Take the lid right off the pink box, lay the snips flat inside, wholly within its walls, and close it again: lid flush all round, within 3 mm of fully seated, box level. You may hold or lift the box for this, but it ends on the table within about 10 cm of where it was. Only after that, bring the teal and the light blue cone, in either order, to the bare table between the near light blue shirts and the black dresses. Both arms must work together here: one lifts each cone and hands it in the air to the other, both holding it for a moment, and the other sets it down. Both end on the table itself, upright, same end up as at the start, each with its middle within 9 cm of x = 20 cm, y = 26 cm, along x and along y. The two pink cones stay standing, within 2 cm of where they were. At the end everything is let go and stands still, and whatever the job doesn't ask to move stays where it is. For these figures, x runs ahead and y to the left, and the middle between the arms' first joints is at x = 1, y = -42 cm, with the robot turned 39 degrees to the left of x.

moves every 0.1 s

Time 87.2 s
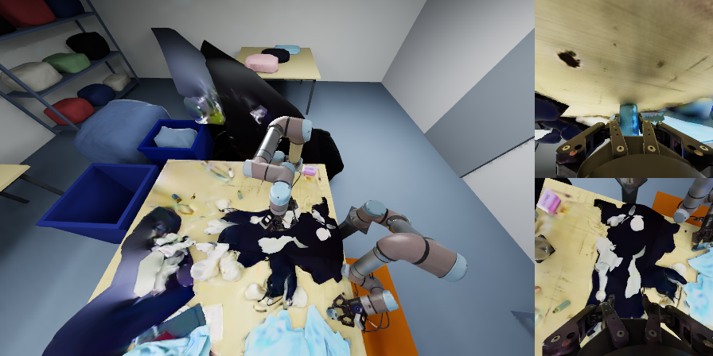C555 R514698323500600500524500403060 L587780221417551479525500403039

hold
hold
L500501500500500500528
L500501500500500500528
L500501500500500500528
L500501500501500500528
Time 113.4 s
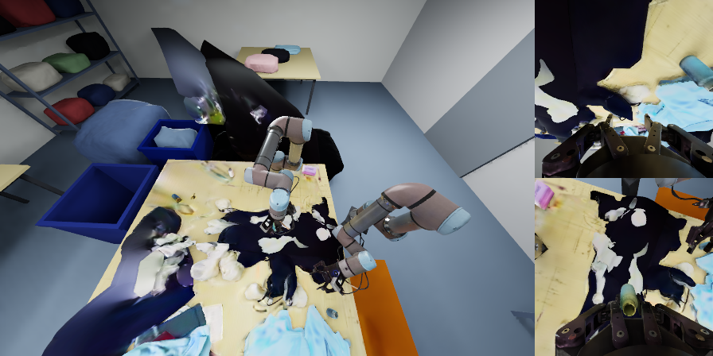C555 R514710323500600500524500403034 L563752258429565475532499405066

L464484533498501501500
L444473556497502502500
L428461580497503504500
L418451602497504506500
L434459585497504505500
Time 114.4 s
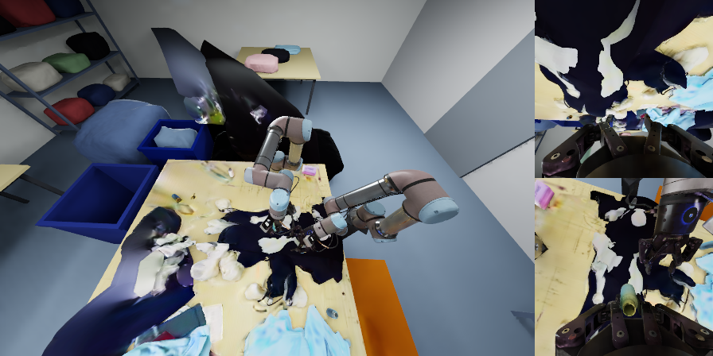C555 R514710323500600500524500403034 L530730304421557476527497404066

L470457591501503509500
L478464576501503507500
L486475552501502505500
L492484532501501503500
L496491516
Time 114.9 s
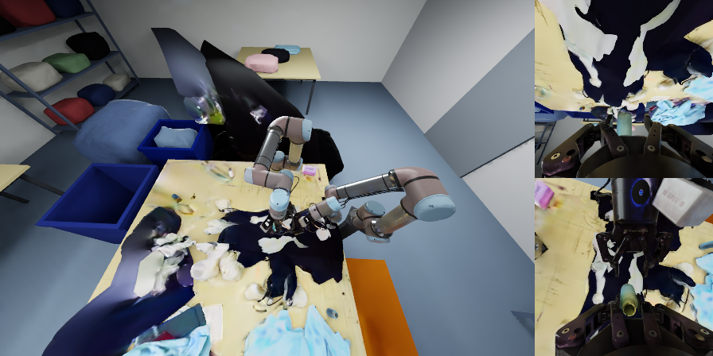C555 R514710323500600500524500403034 L524721324417552479525500403066

L498495508
L498497503
L499499501
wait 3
L495500499
L491500498
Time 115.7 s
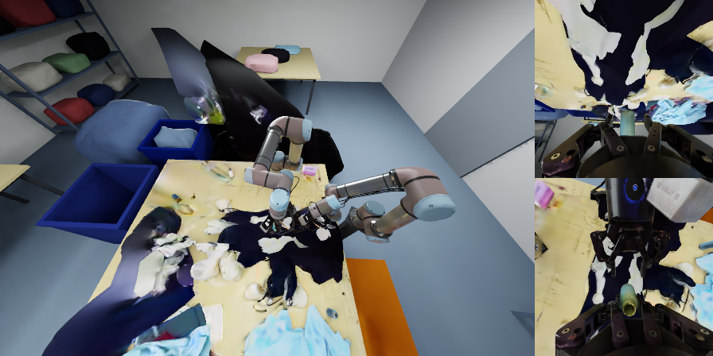C555 R514710323500600500524500403034 L523720325417551479525500403066

L488501497
L487501496
L487501496
L487501496
L488502497
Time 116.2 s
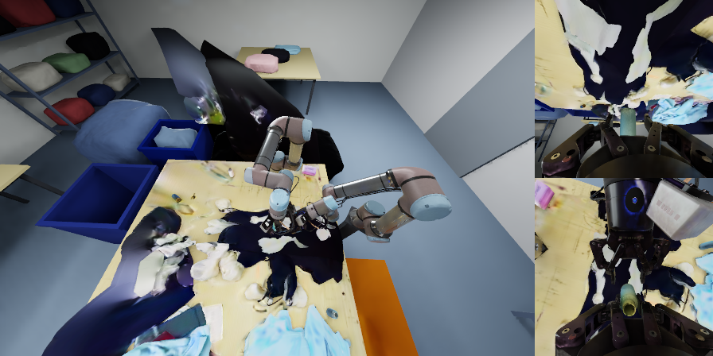C555 R514710323500600500524500403034 L519719325417551479525500403066

L489502497
L490502497
L491502497
L492502498
L492502498
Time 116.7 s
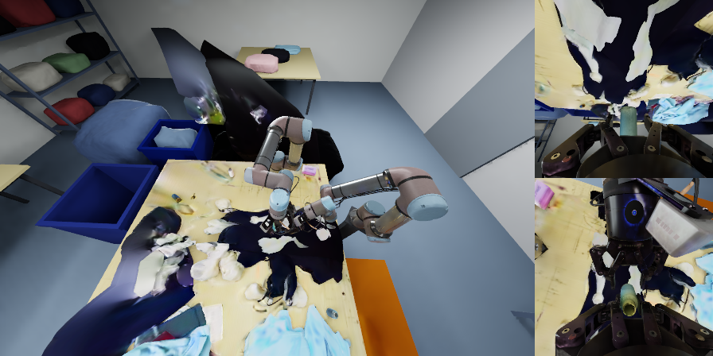C555 R514710323500600500524500403034 L516720324417551479525500403066

L493502498
L495502498
L495502498
L496502498
L496502498
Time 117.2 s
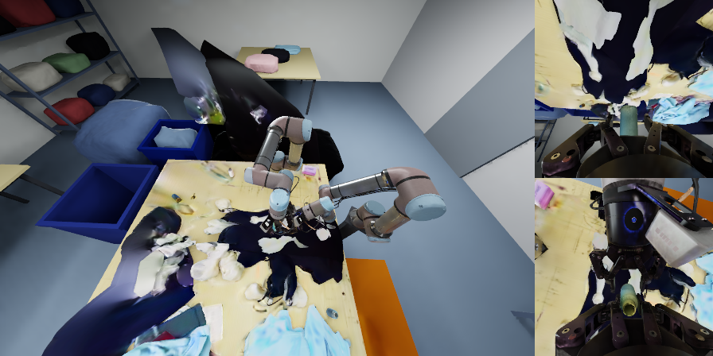C555 R514710323500600500524500403034 L515720323417551479525500403066

L496502499
L496502499
L496501499
L496501499
L497502498
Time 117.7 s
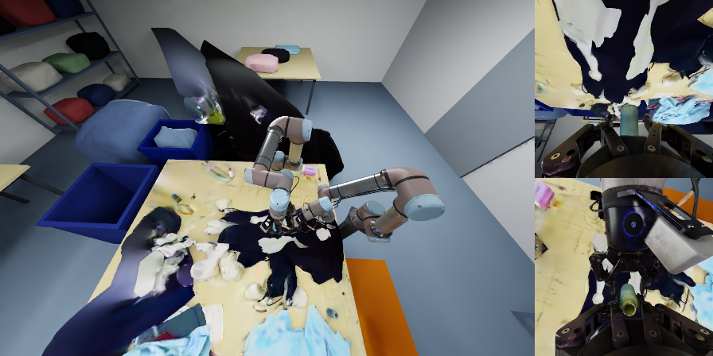C555 R514710323500600500524500403034 L513719323417551479525500403066

L497502498
L497502498
L496502498
L496502499
L496502499
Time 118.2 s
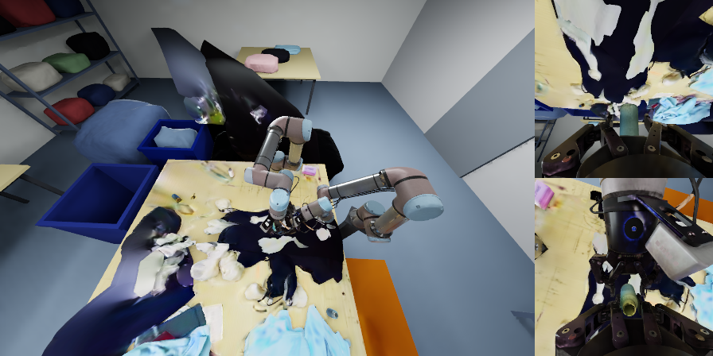C555 R514710323500600500524500403034 L512719323417551479525500403066

L497502499
L498502499
L499502499
L500502499499500500460
L500502499499500500460
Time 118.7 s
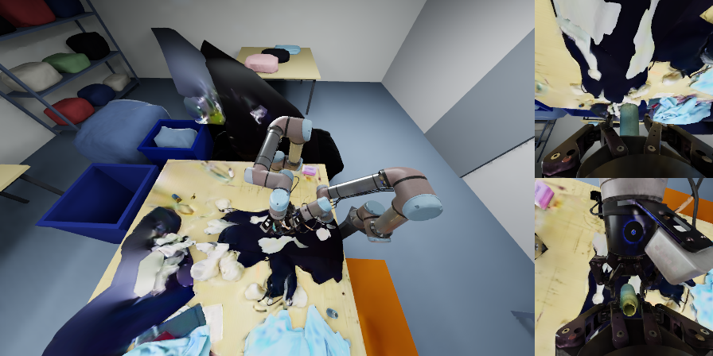C555 R514710323500600500524500403034 L511720323417551479525500403066

L500501500500500500460
hold
L501501500500500500460
L501500500500500500462
L501500500500500500462
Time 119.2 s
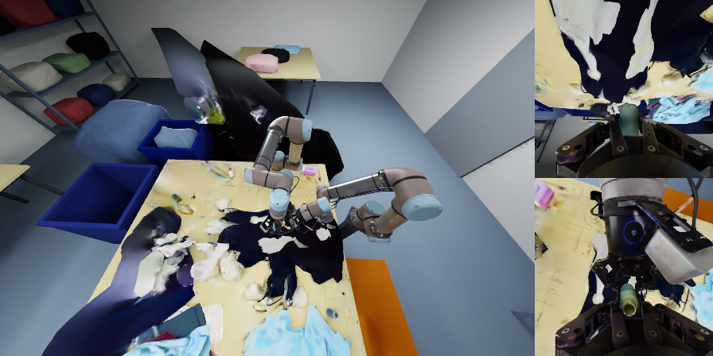C555 R514710323500600500524500403034 L511720323417551479525500403038

L501500500500500500462
L500500500
L500500500
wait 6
R500500501500500500526
R500500501500500500526
R500500501500500500526
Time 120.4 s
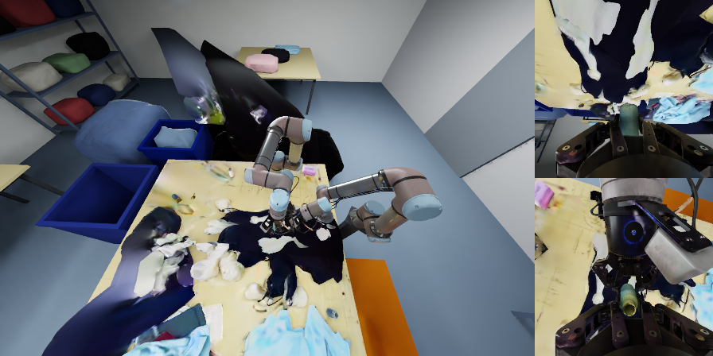C555 R514710323500600500524500403037 L512720323417551479525500403038

R500499500500500500526
R501493500500500500519
R501488500
R501482500
R501478500
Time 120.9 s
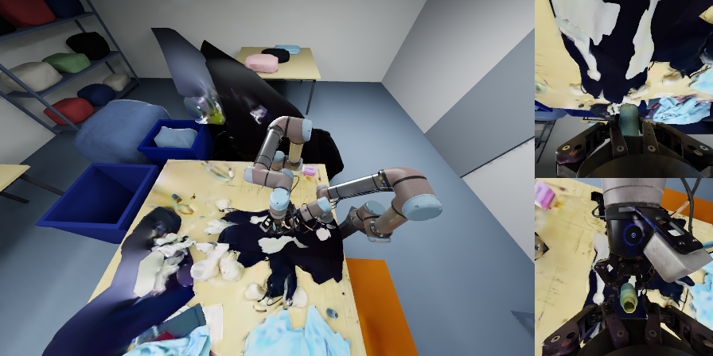C555 R514708323500600500524500403060 L512720323417551479525500403038

R501481500
R501480500
R501480500
R501478500
R500477500
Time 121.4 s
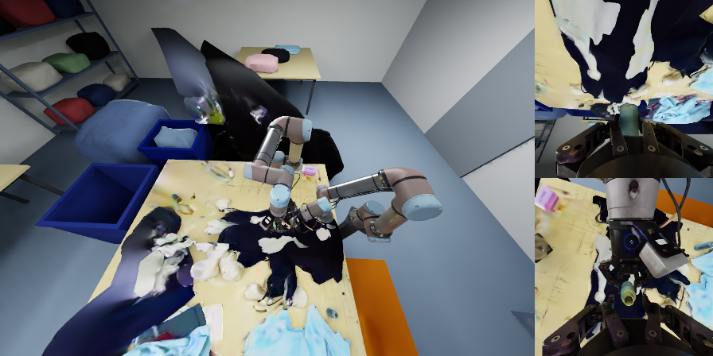C555 R514702323500600500524500403059 L512720323417551479525500403038

R500481499
R500487499
R500492499
R500496499
hold
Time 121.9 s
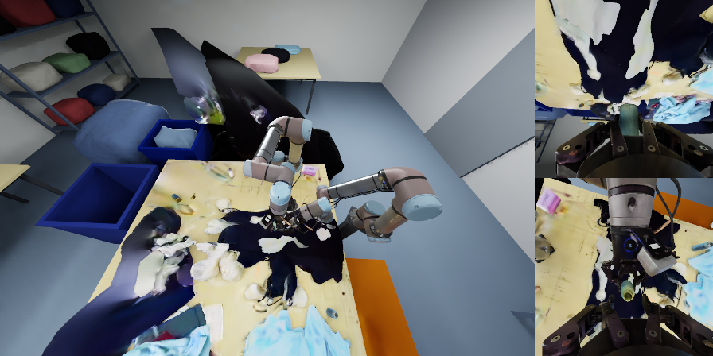C555 R514697323500600500524500403059 L512720322417551479525500403038

hold
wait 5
L501503496
L504510484500500498490
L509521464500500497490
L516536441500501495490
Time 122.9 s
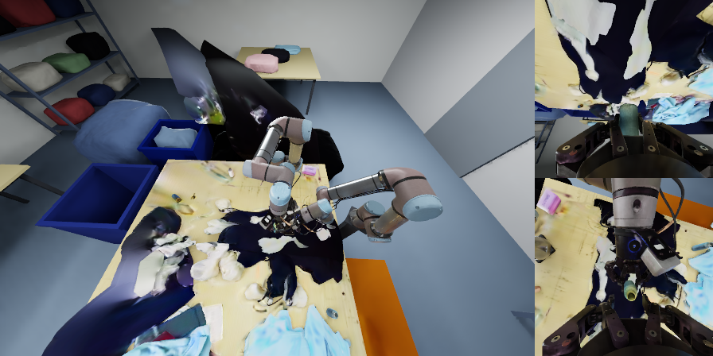C555 R514697323500600500524500403059 L512721319417552479525500403038

L527550418499501493490
L540561397500501492490
L535551416500501494490
L548556405500501494490
L563561397501501495490
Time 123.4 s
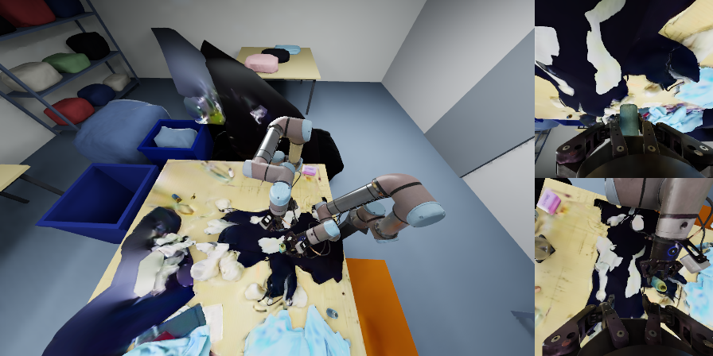C555 R514697323500600500524500403059 L522736293421557479524498403038

L554550417501501496490
L571556407501501497490
L588559404502501498490
L574547424
L591550420
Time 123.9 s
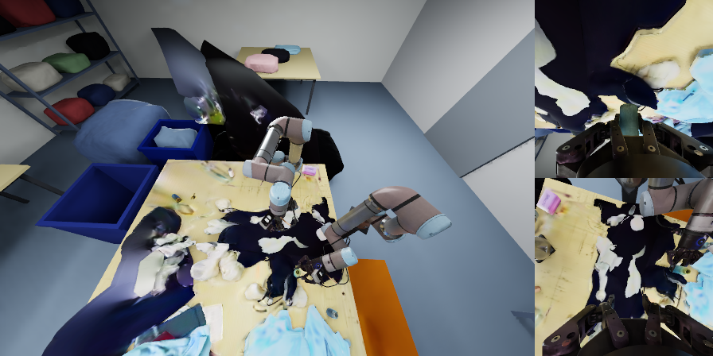C555 R514698323500600500524500403059 L543752265422560481523498403038

L604550423502500502490
L586540440
L598541442501500503490
L605538448500499505490
L613537453500499506490
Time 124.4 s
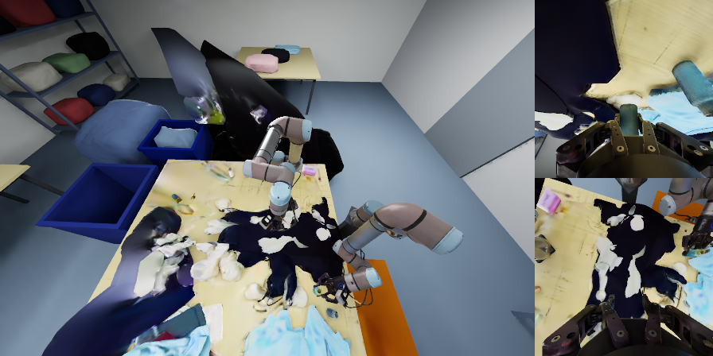C555 R514697323500600500524500403059 L571765245421558481523500403038

L590529466500499505490
L588525473499499505490
L579521481499499505490
L572517486499499505490
L557513490499499505490
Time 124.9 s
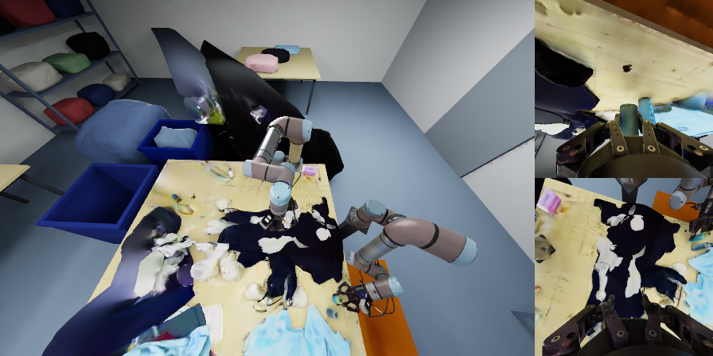C555 R514697323500600500524500403059 L597772236418554480524500403038

L539509495499499503490
L523506498
L512504500
L506503500
L503502501
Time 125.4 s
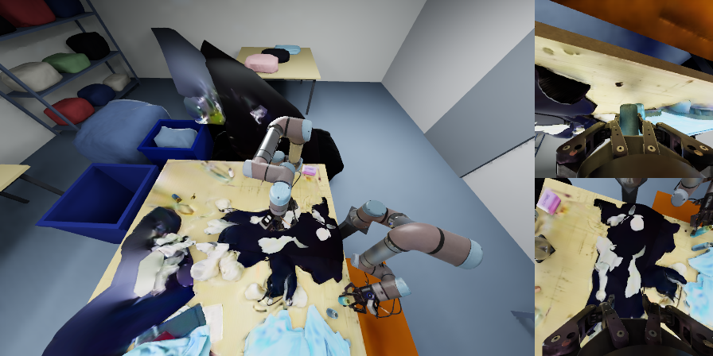C555 R514697323500600500524500403059 L604773235417552479525500403038

L502502501
hold
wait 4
L499502500
L499505500
L499507500
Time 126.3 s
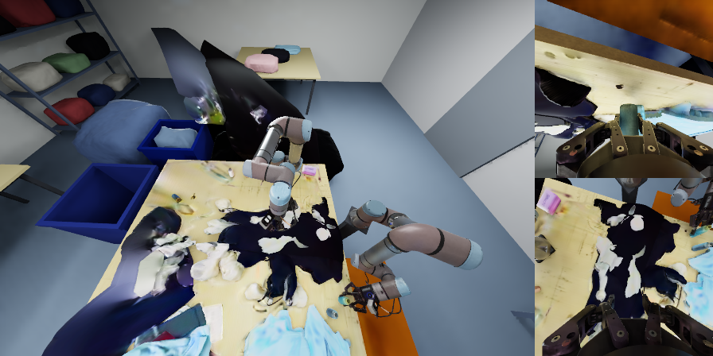C555 R514697323500600500524500403059 L605774235417552479525500403038

L499508499
L499506499
L500506499
L500506499
L500506499
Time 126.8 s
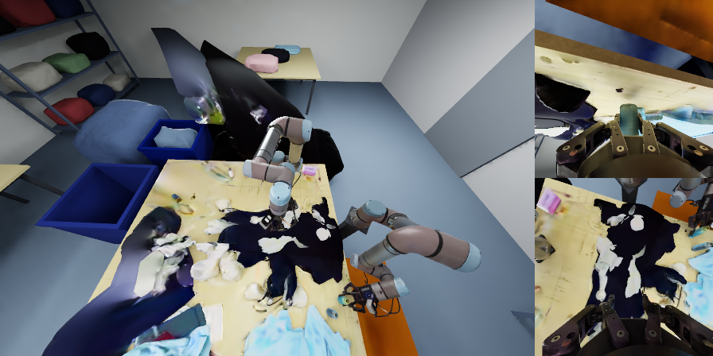C555 R514697323500600500524500403059 L605777235417552479525500403038

L500506499
L500505499
L500505499
L500504499
L500504499
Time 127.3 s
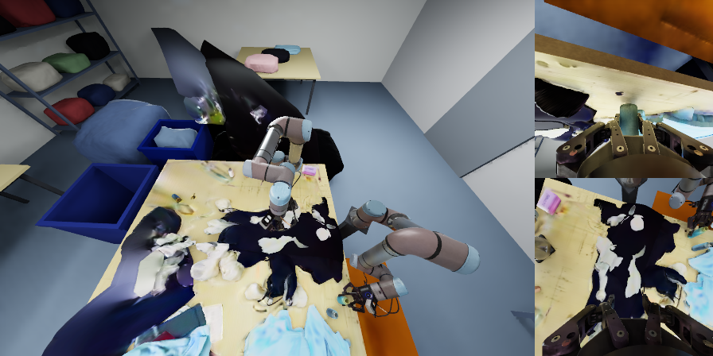C555 R514697323500600500524500403059 L605778235417552479525500403038

L500504499
L500504499
L500504499
L500503499
L500503499
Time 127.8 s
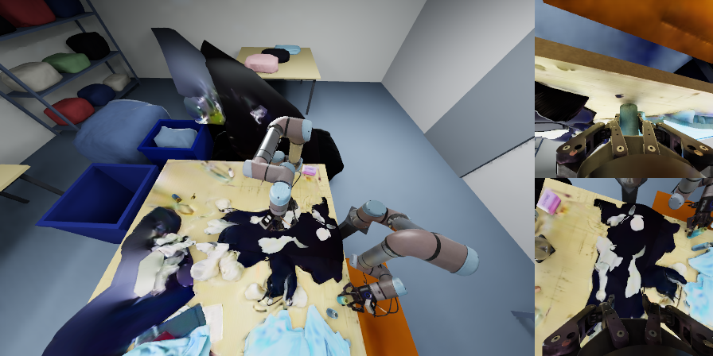C555 R514697323500600500524500403059 L605779235417552479525500403038

L500503499
L500504499
L500504499
L500503499
hold
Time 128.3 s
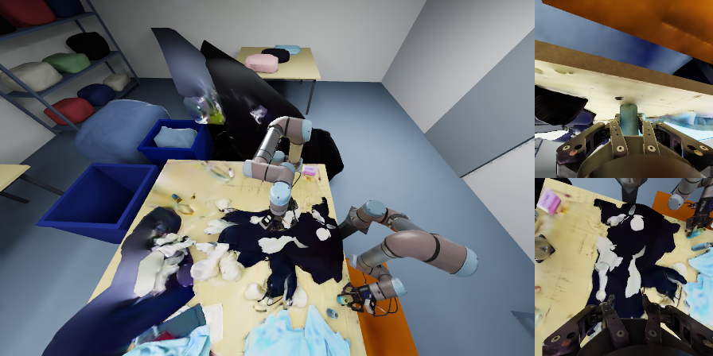C555 R514697323500600500524500403059 L605781235417552479525500403038

hold
hold
L500501500500500500528
L500500500500500500528
L500500500500500500528
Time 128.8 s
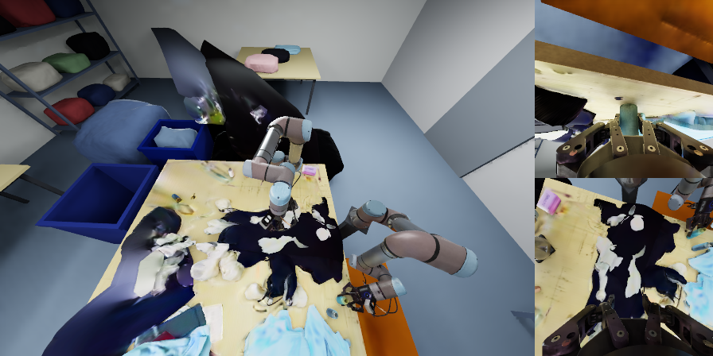C555 R514697323500600500524500403059 L605781235417552479525500403041

L500500500500500500528
L504495501500500500523
L508490502500500500508
L512486503
L514481503
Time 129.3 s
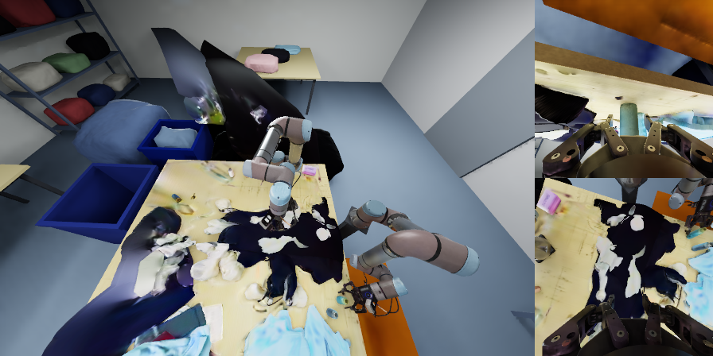C555 R514697323500600500524500403059 L606779235417552479525500403066

L512483503
L513482503
L513482503
L514481504
L515480504
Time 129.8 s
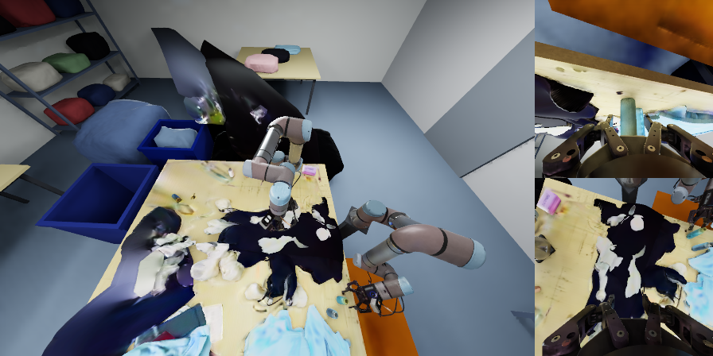C555 R514697323500600500524500403059 L610775236417552479525500403066

L515480504
L516479504
L515480504
L515480504
L515480504
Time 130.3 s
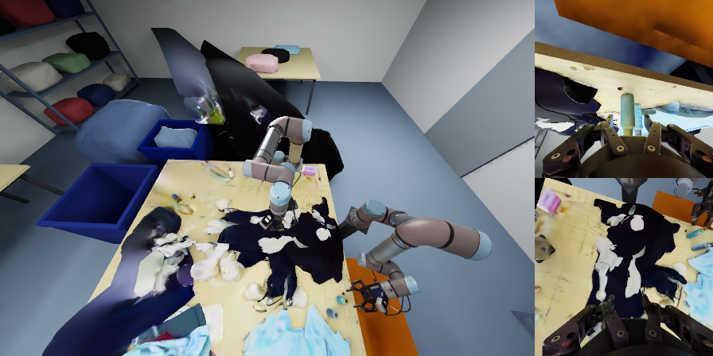C555 R514697323500600500524500403059 L615769237417552479525500403066

L515480504
L516479504
L513482504
L510487503
L506491502
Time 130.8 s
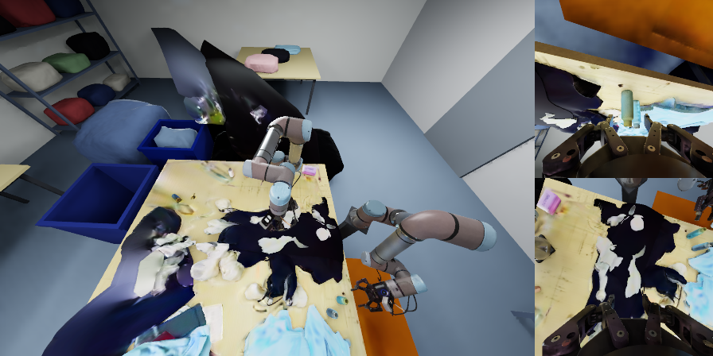C555 R514697323500600500524500403059 L619764238417552479525500403066

L503495501
L501496501
L501497501
L500498501
hold
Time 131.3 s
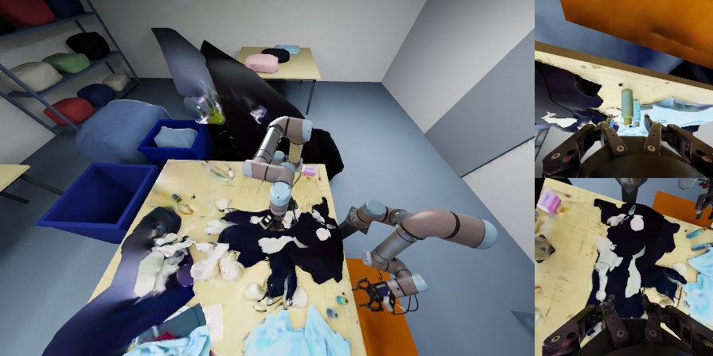C555 R514697323500600500524500403059 L619763239417552479525500403066

hold
hold
hold
hold
hold
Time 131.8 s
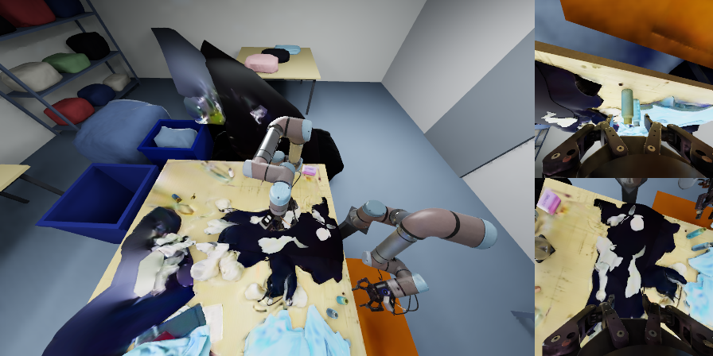C555 R514697323500600500524500403059 L619763239417551479525500403066

hold
hold
hold
hold
hold
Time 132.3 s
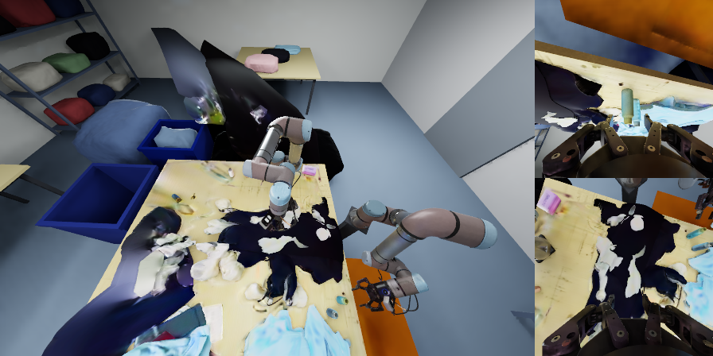C555 R514697323500600500524500403059 L619763239417551479525500403066

hold
hold
hold
hold
hold
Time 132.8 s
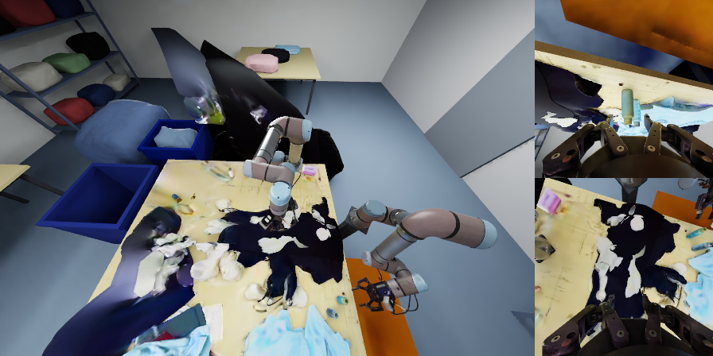C555 R514697323500600500524500403059 L619763239417551479525500403066

done
